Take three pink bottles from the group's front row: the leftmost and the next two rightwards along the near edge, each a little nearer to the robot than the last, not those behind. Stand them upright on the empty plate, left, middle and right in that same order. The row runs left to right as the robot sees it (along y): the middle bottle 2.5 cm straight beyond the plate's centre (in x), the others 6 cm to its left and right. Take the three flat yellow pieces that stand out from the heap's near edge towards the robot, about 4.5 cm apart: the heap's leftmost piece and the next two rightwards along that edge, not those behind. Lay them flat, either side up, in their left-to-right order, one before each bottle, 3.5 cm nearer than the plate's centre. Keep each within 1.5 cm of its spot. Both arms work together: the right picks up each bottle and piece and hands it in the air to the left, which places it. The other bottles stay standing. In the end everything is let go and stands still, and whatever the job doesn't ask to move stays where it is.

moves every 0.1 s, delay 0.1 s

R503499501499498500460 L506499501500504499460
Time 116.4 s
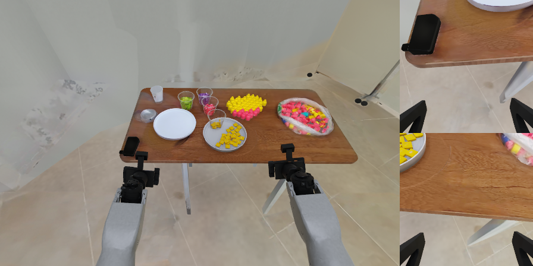C550 R590686362508559580599483502089e586659210 L443690352491562578599514500089e454659202 E500549

R507496503499495501460 L513499502500508499460
R515494506498492501460 L520498503501513499469
R523495507497490500470 L526496505502517498489
R529492509497490500486 L531496506501517498500
R530491510498491500500 L530497506501515499500
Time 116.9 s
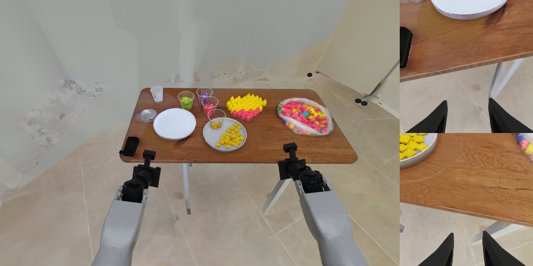C550 R593686363493563577597487519025e596657212 L455689354512561578597509478044e448658204 E500549

R525492509499493500500 L526496506501512499500
R523493509498493500500 L528497505501512498500
R523492509498492500500 L530498505501514498500
R521491509499493500500 L525498505501512499500
R525491510499493499500 L526497506501512499500
